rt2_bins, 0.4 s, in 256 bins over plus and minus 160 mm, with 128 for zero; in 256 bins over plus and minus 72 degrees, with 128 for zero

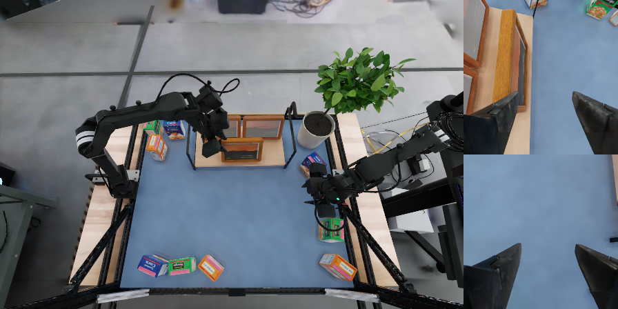R -57 -256 141, 0 50 -87, 100 2 1, 53. L 111 43 214, -19 -58 -80, -97 -2 25, 54. Camera -252 15 920, 41 0 -91, 0 -100 0

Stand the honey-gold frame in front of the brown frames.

0 128 128 128 128 128 128 83 119 130 123 128 128 128 77
